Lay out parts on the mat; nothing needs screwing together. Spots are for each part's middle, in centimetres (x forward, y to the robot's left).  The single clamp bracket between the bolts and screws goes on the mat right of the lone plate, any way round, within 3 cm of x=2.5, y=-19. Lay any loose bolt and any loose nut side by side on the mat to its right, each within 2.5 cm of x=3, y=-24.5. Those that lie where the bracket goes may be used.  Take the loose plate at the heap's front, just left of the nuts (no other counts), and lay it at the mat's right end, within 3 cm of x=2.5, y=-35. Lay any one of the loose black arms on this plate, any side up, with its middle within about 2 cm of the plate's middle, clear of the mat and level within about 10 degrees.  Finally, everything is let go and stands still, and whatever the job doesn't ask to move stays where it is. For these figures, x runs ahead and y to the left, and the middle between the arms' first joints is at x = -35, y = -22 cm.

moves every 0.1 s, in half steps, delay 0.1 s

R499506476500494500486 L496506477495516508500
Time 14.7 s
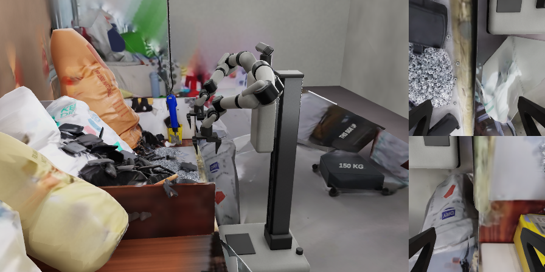C520 R495679766497600500401497488089e541594825 L506680675500600499599500511089e567591627

R499512450500486500486 L490510461490534515500
R500522409500474498466 L489514436486542521500
R500530387500466496474 L478512427483544526500
R486532372498462500460e412536420 L482514426483546526500
R478534369498460500473e417534411 L486516428483546524500e535468508
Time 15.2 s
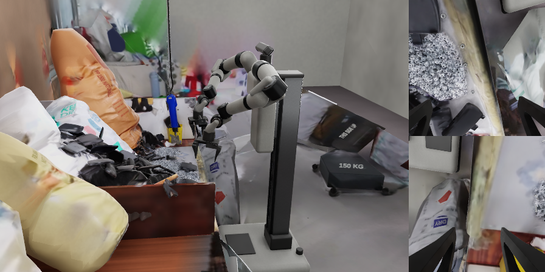C520 R494686747499600501405499469035e530602816 L504684662482598492595516474089e575586627

R457538377500458500485 L486518428483546524500e527474509
R448542382500458498500 L477512429483548528500
R440546399500462498500 L469508434485550531500
R438544407498464500500 L487520436484548522500
R455538431498474498500 L491526437484546522500
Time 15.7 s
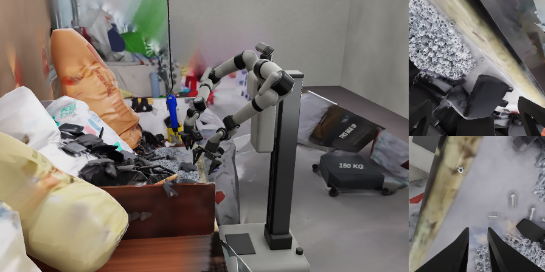C520 R479697721499600500420499440019e516610797 L499688644456589491570528434089e580583628

R473528449500482498500 L492528441486548523500
R489514471500490498500 L496528447488542517500
R500504486 L495524457490536515500
R502500496 L494514485495522510500
L493506505500508502500
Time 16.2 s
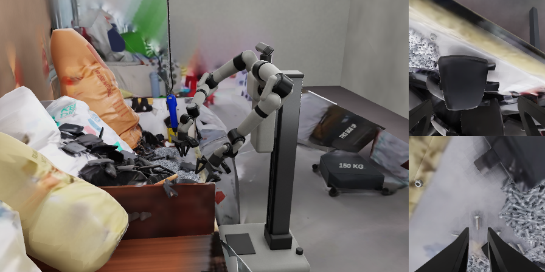C520 R475700715500600500425500434019e513614789 L499694630442581497542527413089e580585627

L491498513
L489496511
L489496511
L491496511
L495498510
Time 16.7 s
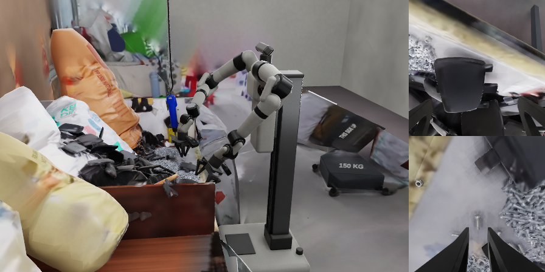C520 R475700715500600500425500434019e513614789 L498694631442581498541528413089e579585627

L498498504
hold
hold
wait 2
R502504500500498500500
R504510500
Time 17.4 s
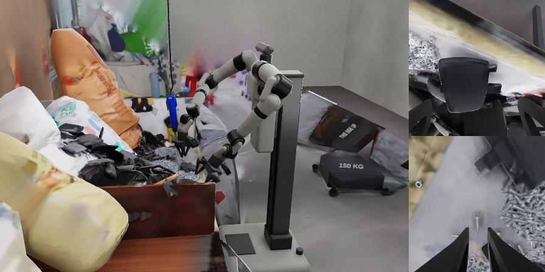C520 R476701715500600500425500433019e513615789 L498694631442581499541528413089e579585627

R504512500500496500500
R504514498500494500500
R502512498
R502514498
R504516500
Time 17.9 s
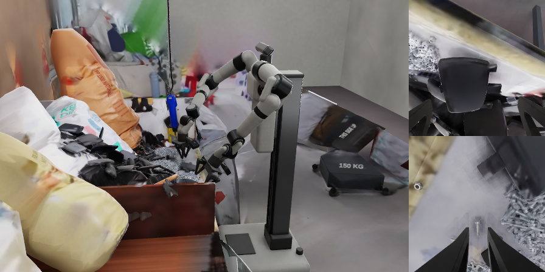C520 R476703715501600500427501432019e513616788 L498694631442581499541528413089e579585627

R504514500
R502512500
R500510500
R500510500
R500510498
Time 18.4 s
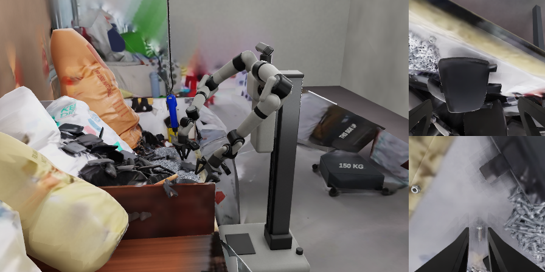C520 R476705715502600500427501432019e513617788 L498694631442581499541528413089e579585627

R500508498
R500508498
R500508498
R500510500
R502508500
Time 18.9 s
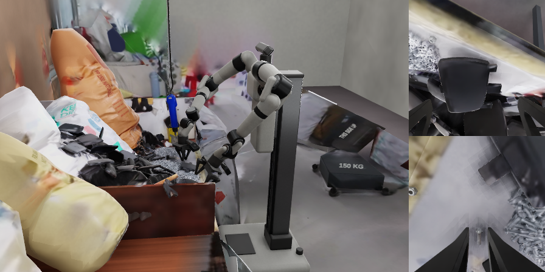C520 R476706715502600500427501432019e513618788 L498694631442581499541528413089e579585627

R502508500
R500506500500500502481
R500506500500500502481
R500504500500500502492
R500504500500500502495
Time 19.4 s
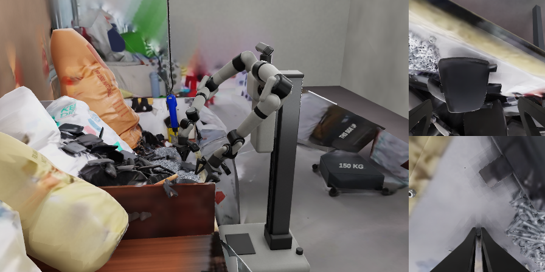C520 R476707715501600500427501432005e513618787 L498694631442581499541528413089e579585627

R502504500500500502495
R500500500500500500495
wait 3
R500492502
R500482500
R502474504
R503466508
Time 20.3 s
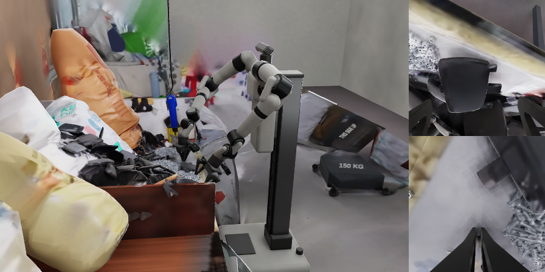C520 R476705714500600499428500431005e513617789 L498694631442581499541528413089e579585627

R513476528
R526490543
R533500550
R529500549
R514502534
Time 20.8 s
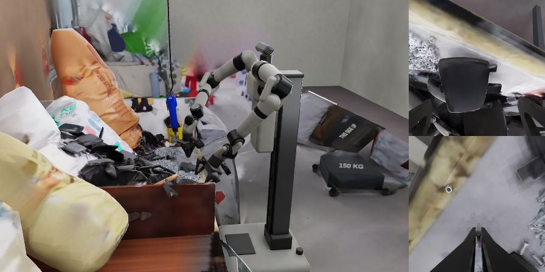C520 R484704723501600501428501431005e515614795 L498694631442581499541528413089e579585627

R506510519
R499510506
R498508504
R500506502
R498504502
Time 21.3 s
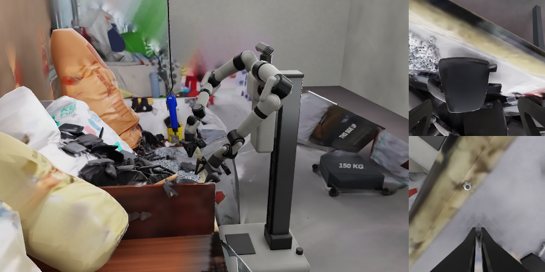C520 R484705724501600500427501431005e516614797 L498694631442581499541528413089e579585627

R500502500500500502514
R498500500500502502508
R498498500500502502506
R496496498
R496496498
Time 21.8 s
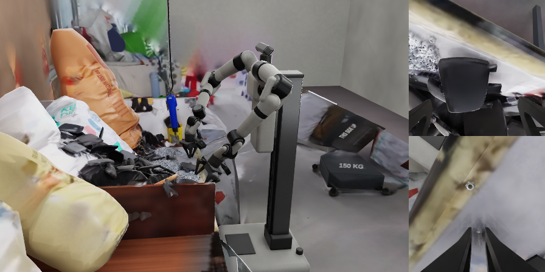C520 R485706725501600501427501432013e516614797 L498694631442581499541528413089e579585627

R496498498
R496498500
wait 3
R500490500
R500482500
R504474498500494500500
R502470500500488500500
R508478497502470498507
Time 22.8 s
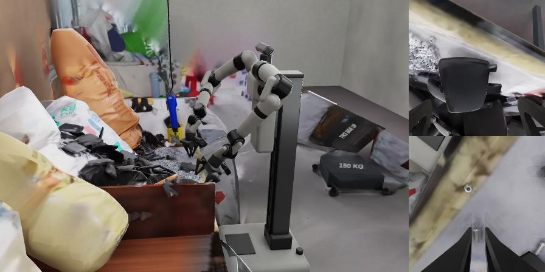C520 R485702723500600499432499427014e516612797 L498694631442581499541528413089e579585627

R517490494502456498507
R519496494502450500500
R519502496504450500500
R515500494504450500500
R515498490504450500500
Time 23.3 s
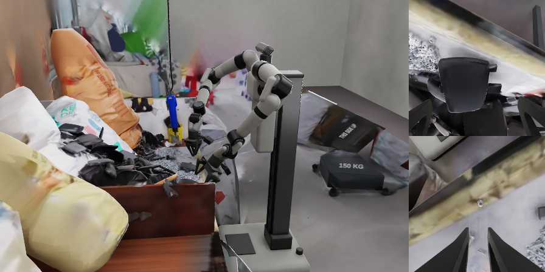C520 R491701719501600498469499405019e516608796 L498694631442581499541528413089e579585627

R517498488502448500500
R517500488502448500500
R513508493502462500500
R507512493500474502500
R502510496502486502500
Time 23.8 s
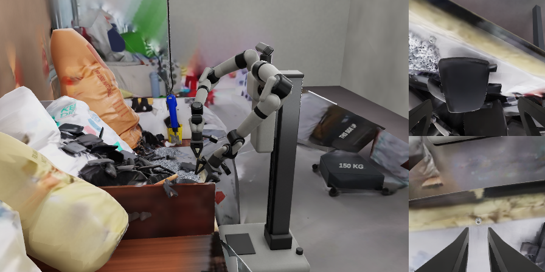C520 R494702717501600499502499400019e514607794 L498694631442581499541528413089e579585627

R500504502
hold
R499502506
R499502506
R499502506
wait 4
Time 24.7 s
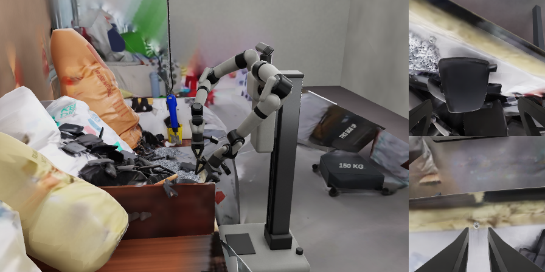C520 R495703717500600500503500400019e514608793 L498694631442581499541528413089e579585627

R500504502
R500508502
R500512504
R502510502
R504510498
R506510497
R506510497
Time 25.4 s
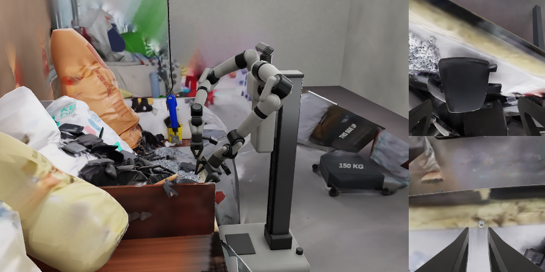C520 R493704718499600501503501400019e514608792 L498694631442581499541528413089e579585627

R506510497
R506510497
R506510497
R506510497
R504508496
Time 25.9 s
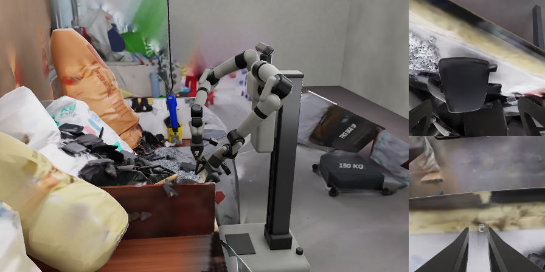C520 R493706718499600501503501400019e514609792 L498694631442581499541528413089e579585627

R506508497
R504510496
R506508497498500498480
R506506497496500498480
R506504499498500498492
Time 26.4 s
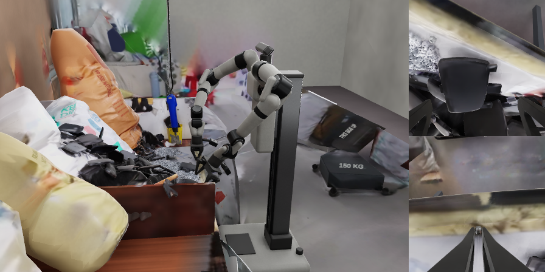C520 R493707718499600501504501400006e514609792 L498694631442581499541528413089e579585627

R506504497498500498495
R506504497498502498495
R506504497498502498495
R500500500500500500495
hold
R500498502
hold
R500496502
R502494502
R500494502
R502486502
R500478502
R491470505500508500495
R487468507500514500495
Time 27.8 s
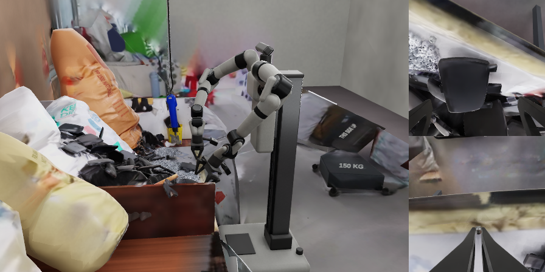C520 R494705718500600500504500400006e514608793 L498694631442581499541528413089e579585627

R477476510502534502495
R467484511502548502495
R466494514500554500495
R472498515500554498495
R476502516500554496495
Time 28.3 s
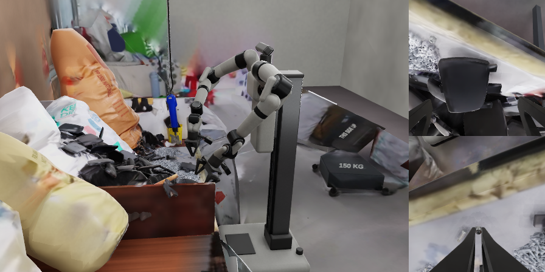C520 R486702720498600500466500406006e515608795 L498694631442581499541528413089e579585627

R477500512498554496495
R475500511498554498495
R476502514500554498495
R485508508500540496495
R492514503498524496495
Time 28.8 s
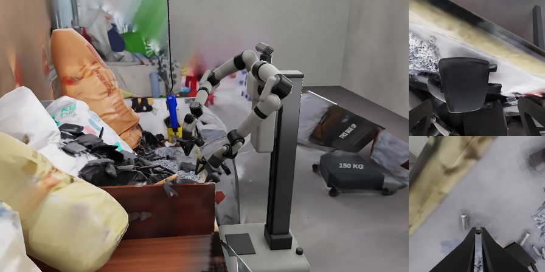C520 R479702724498600501429499429006e515612796 L498694631442581499541528413089e579585627

R500516496498510498495
R502512498500506498495
R500504498
R498502498
R498502500498502500514
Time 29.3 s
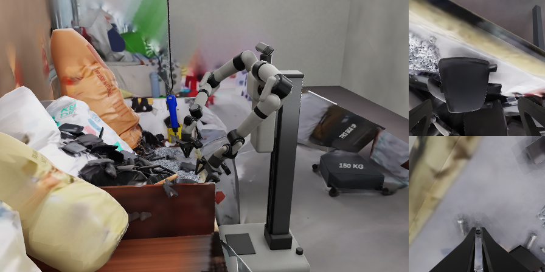C520 R480705723500600501427500432006e515614795 L498694631442581499541528413089e579585627

R500502498498502500509
R500500500500502500506
hold
hold
hold
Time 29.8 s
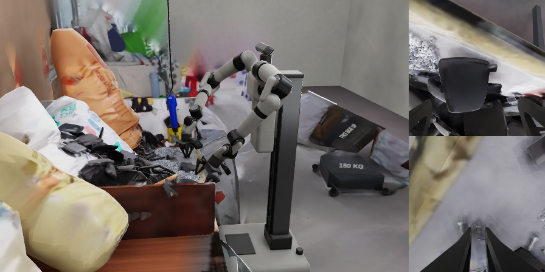C520 R480706723500600500427500432014e516615795 L498694631442581499541528413089e579586627

hold
hold
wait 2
R500490498 L484512502505502509500
R500482500 L466522502508504517500
R505470507 L464532500507502513500
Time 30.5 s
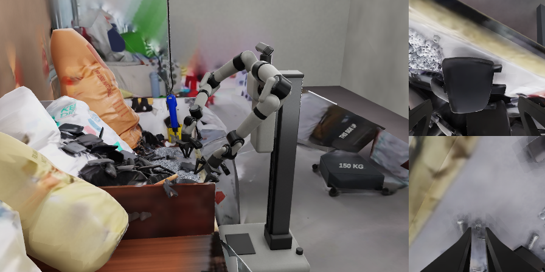C520 R480705723500600500426500432014e516613797 L494695632437578502538533413089e577588627

R508460517 L476536501
R525458551502500500508 L482524502
R546460575502498498508 L488514499
R559464605502500498513 L496506496500500500470
R556464617502500500509 L498502496500500502470
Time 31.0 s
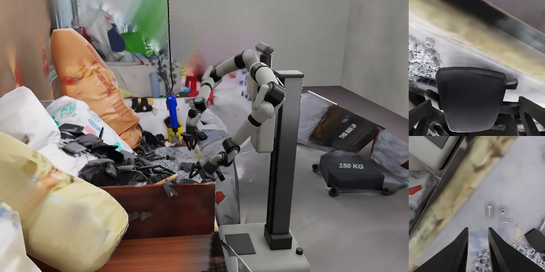C520 R489695734500600500427500431024e523604807 L491700633437577503537534414079e572593626

R545466627502500502506 L498500496500500502481
R532472632500498502500 L498502496500498500481
R525478639 L500502496500498500481
R523480641
R521480639502500502500 L500502496
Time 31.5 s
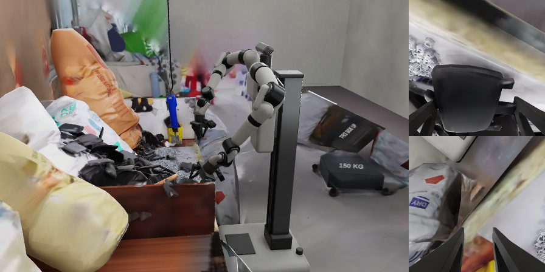C520 R499689765502600499429501430029e543588823 L490700633436577503537534414079e572593626

R522480637 L500502496
R520482633502498502500 L500500496
R520484635 L500500496
R517486602
R514490576
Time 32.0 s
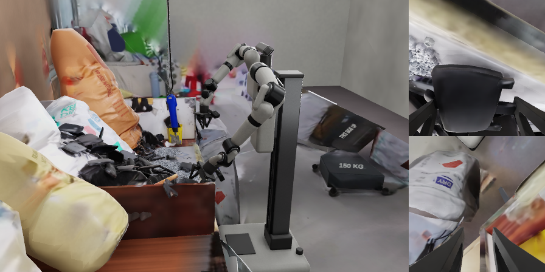C520 R505685795501600500429501429029e562578828 L490700633436577503537534414079e572593626

R506494535
R500496514
R498498504
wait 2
R500498504
hold
